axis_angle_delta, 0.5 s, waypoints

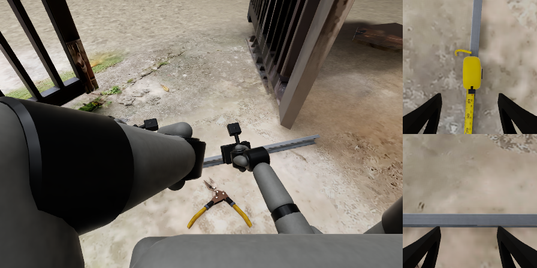R 577 -58 119, 69 18 -70, 25 -97 1, 59. L 529 264 176, 14 -40 -91, -95 -32 0, 60. Base. Camera 66 59 747, 69 0 -72, 0 -100 0

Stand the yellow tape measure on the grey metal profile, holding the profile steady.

done
